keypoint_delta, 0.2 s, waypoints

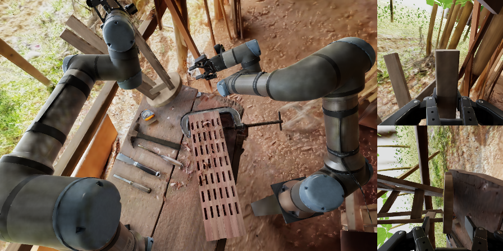R -36 789 675, -90 44 -3, 44 89 -12, 66. L -291 453 679, -30 41 86, 87 -25 42, 33. Camera 958, -7 90 44, 100 8 0

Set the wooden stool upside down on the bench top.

R500499500498498501502506499 L499503494472508486530492514
